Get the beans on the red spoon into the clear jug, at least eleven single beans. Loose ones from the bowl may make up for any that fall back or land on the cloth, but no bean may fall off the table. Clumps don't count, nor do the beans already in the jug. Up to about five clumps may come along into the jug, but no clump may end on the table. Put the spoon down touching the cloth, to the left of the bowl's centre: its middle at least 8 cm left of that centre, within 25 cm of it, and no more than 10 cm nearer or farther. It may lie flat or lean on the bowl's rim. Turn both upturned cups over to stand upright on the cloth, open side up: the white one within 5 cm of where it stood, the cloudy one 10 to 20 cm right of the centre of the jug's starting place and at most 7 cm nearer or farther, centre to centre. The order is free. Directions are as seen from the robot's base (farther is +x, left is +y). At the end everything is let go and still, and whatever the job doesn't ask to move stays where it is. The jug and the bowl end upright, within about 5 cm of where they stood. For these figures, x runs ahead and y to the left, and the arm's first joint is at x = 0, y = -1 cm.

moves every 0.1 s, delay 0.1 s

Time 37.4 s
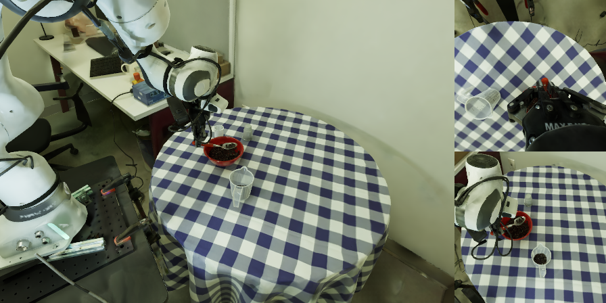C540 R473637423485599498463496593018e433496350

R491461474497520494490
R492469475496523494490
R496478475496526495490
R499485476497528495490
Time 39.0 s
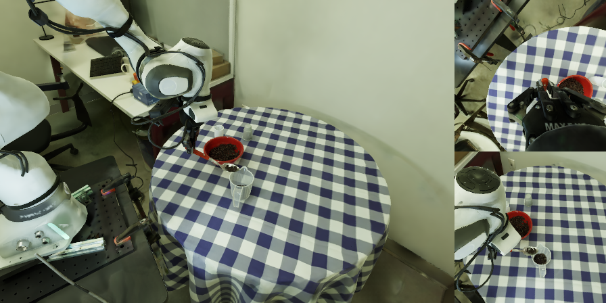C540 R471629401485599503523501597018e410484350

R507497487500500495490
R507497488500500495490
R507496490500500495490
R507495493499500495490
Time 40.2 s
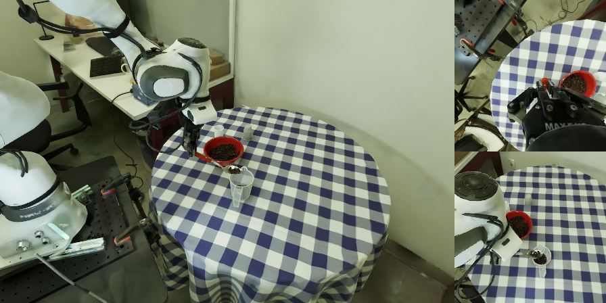C540 R473628396489599502523501597018e406483351

R499501502
hold
hold
hold
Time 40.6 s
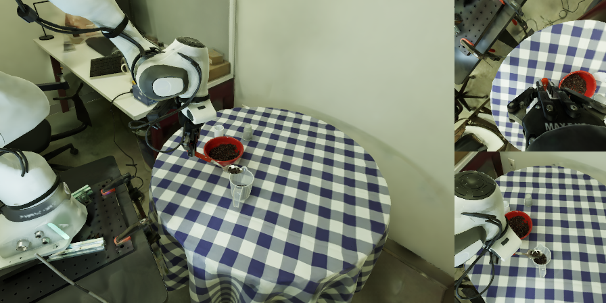C540 R473628396490599502523501597018e405483351

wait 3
R501498501502500504490
R502494501502500507490
R505488500503500513490
R508483499504499517490
R513481500506499520490
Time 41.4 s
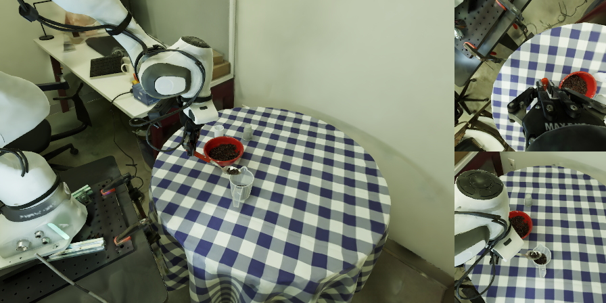C540 R473626396484599503524501597018e406483351

R515481499507499521490
R517482499508499522490
R518483500508499523490
R520483500508499523490
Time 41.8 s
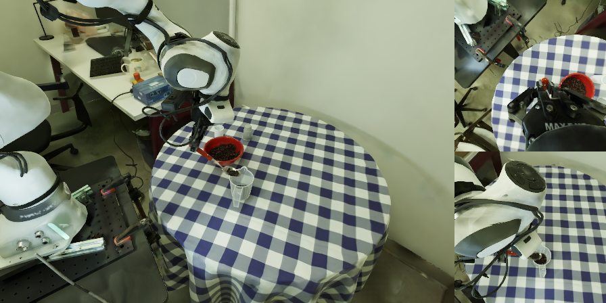C540 R476620395466594506524502597018e414485347

R523484499508499523490
R525485496507499523490
R527487494507498523490
R529488492506498522490
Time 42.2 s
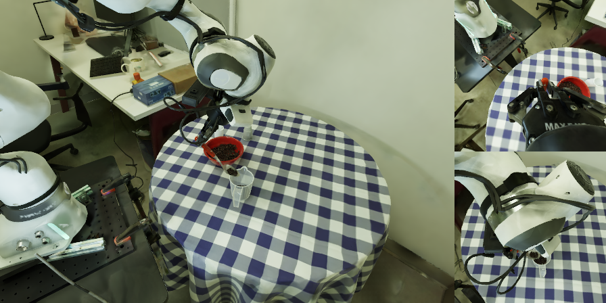C540 R480614395447584513525501597018e426491340

R531490492506498522490
R532491491505498522490
R531492491504499521490
R526496492503499516490
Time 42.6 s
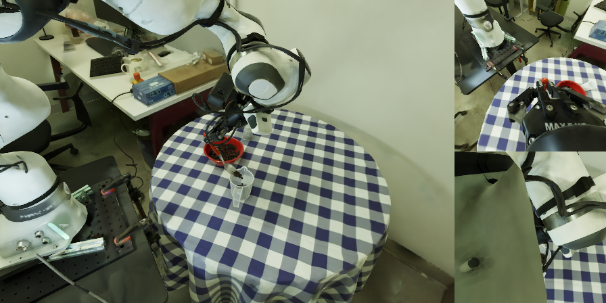C540 R486610394431570518524499597018e440501335

R524498492502499514490
R521499491500499512490
R519499491499499511490
R518500490499499510490
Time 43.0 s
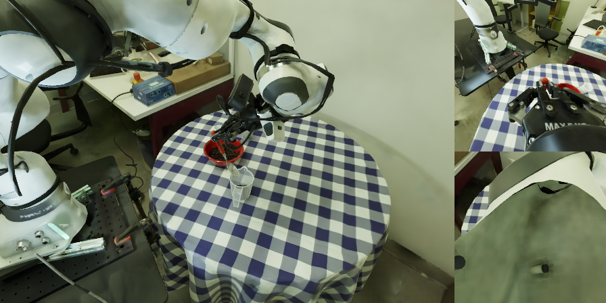C540 R492607394422559521524497597018e450512333

R515501490499499508490
R515502489499500507490
R514502488498500507490
R514502487498500507490
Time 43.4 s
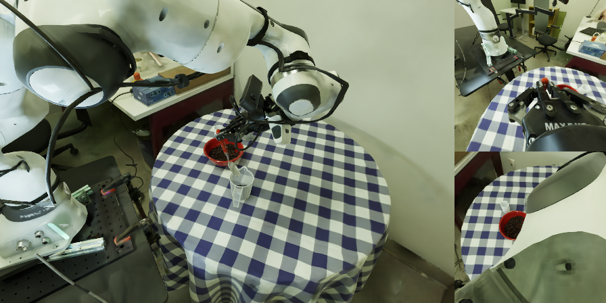C540 R495607394419554521523497597018e454518334

R511503488498499506490
R508504489498499504490
R506505490497500503490
R505504489497500502490
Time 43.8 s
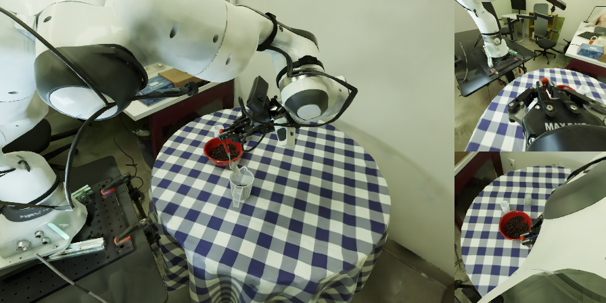C540 R497606394416550522523497597018e456522334

R504504488497500502490
R503503488497499502490
R503504490497500502490
R502503494
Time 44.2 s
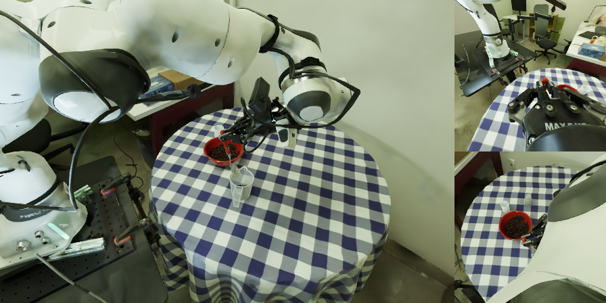C540 R497606391416550520523499597018e457524334

R501502497
hold
hold
hold
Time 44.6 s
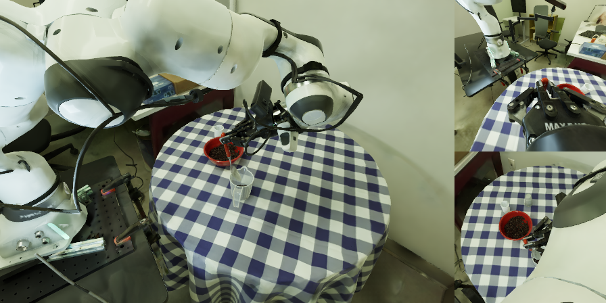C540 R498607391415549520524500597018e458525334

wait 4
R498491502500499499490
R496482504500499498490
R489476515499496493490
R482472525498494489490
R477474529497493487490
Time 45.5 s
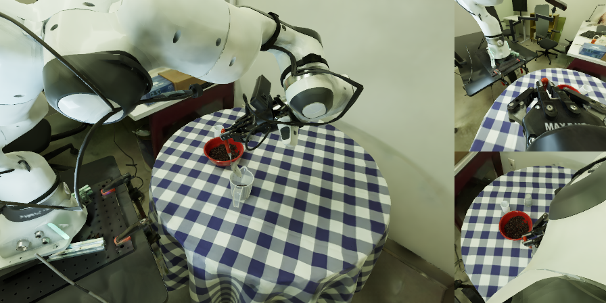C540 R497602394416552518521499598018e456521336

R472483533496492484490
R468492534496492482490
R468498532496492482490
R467504530497492481490
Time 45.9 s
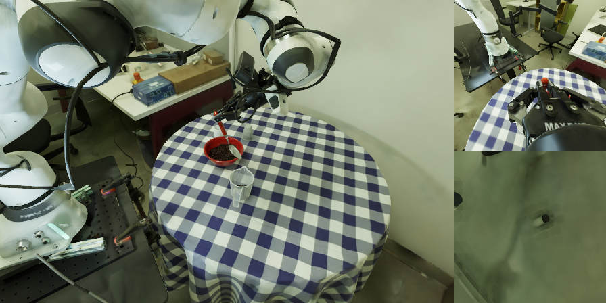C540 R492597405422562511513499599018e450512340

R467508530497491480490
R470510526498492481490e460461518
R471513526498491481490e459463519
R472515526499491479490
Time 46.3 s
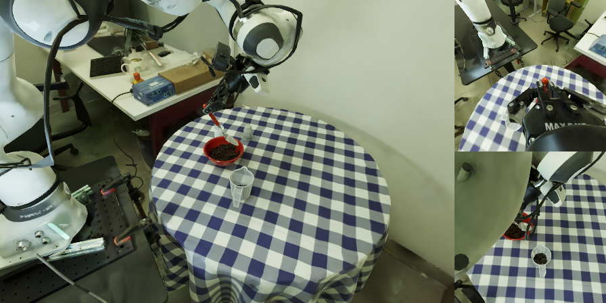C540 R482599418434576503504500600018e441502346

R476515522500491481490
R477517522500490480490
R479520523501490479490
R481519521501491481490
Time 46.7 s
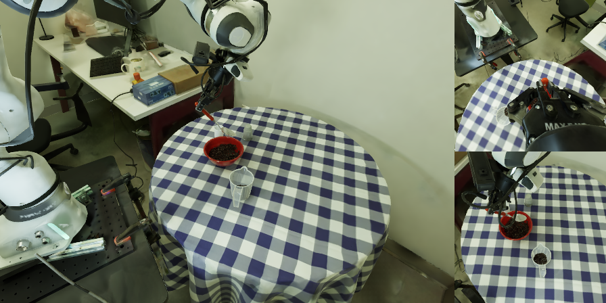C540 R477603427447585498496500600018e434497351

R481522523502491481490
R483524524502491480490
R485523523502491482490
R485525524503491482490
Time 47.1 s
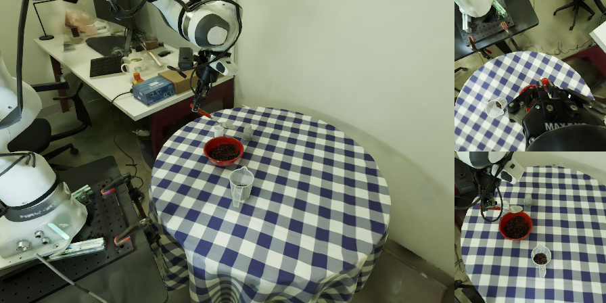C540 R471611437465594495484500599018e429494355

R487527526504491482490
R489527526504492482490
R490529527504492483490
R491532528505492483490
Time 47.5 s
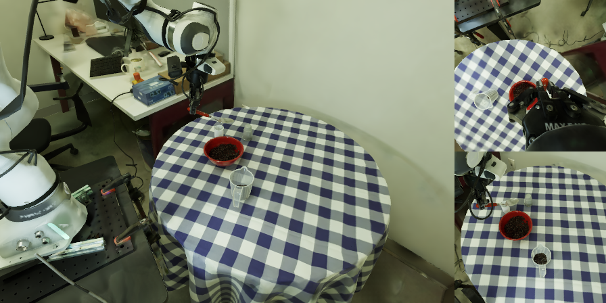C540 R469618445481598495476500597018e428493359

R492535531506492484490
R493528523505495489490
R494530524505495491490
R497532526505495491490
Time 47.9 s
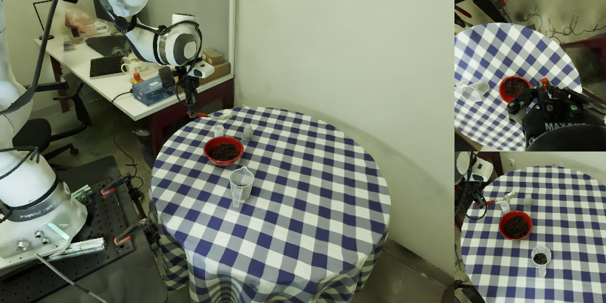C540 R467626452496600497468502595017e428495364

R497536531506494489490
R495531528506495492490e507515525
R494533529506495493490
R497534531505495493490
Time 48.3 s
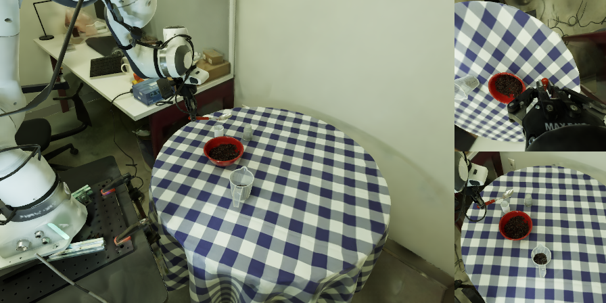C540 R467636459507600501463502593017e431500370

R498538533505495493490
R497532528505497495490
R496536527504497497490
R497536525504498498490
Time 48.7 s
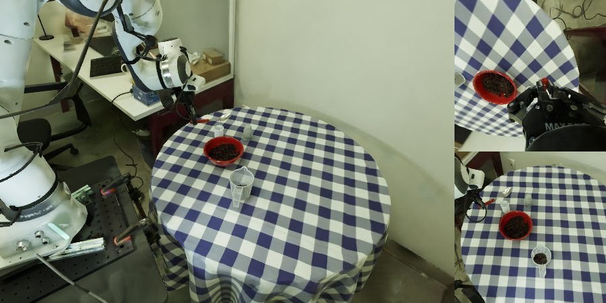C540 R467645466515599504459503591017e432505378

R497535525504498499490
R496528520504499500490
R495525517503499500490
R496522514
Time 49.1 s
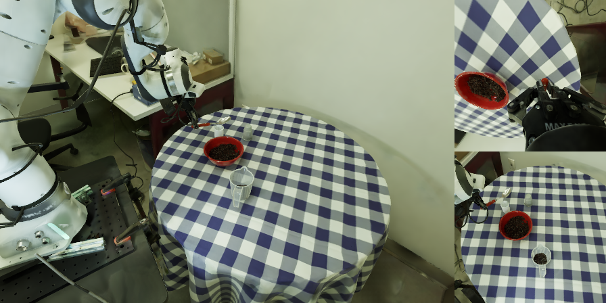C540 R467654470517598506457502590017e435511384

R495521512
R494519511
R494517510
R493516508502500502490
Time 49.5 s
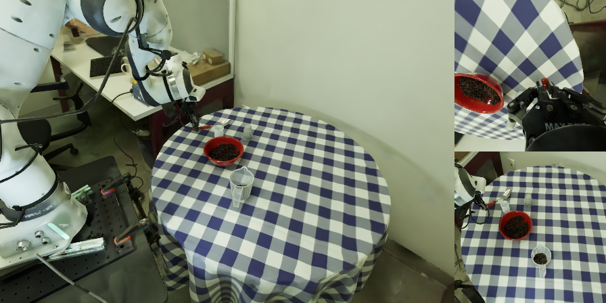C540 R468659472518598506457503590017e436516388

R494515507502500502490
R493515506503500502490
R493515506
R493512506
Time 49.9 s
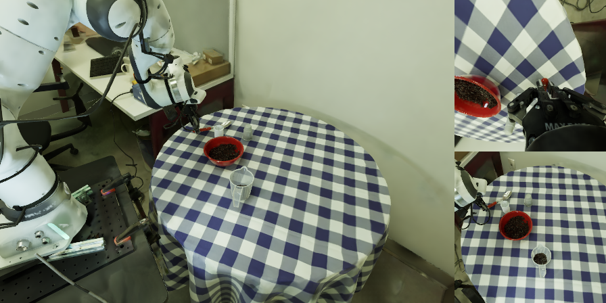C540 R468662473518598506457502590017e437518389

R493509505
R493506505
R493504505
R492504505
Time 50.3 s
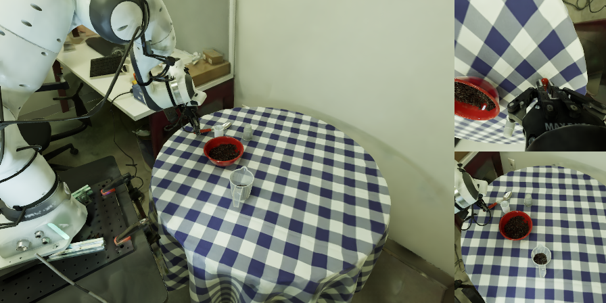C540 R468663473518598506457502590017e437519390

R492504505
R493504503
R495503501
R497502500
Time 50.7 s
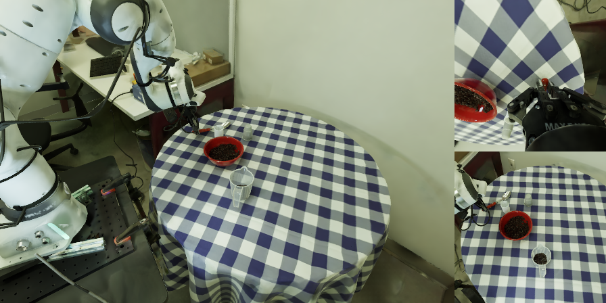C540 R466664474517598508457500590017e437520390

R498501499
R498501499
R499501499
R499501499
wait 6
R500500499499500500522
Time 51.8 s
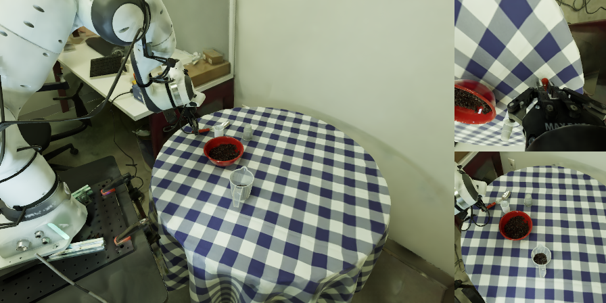C540 R466664474516598508457500590017e437520390

R500500499499500500522
R500499499499500500522
R500499499499500500514
R501498500500500499505
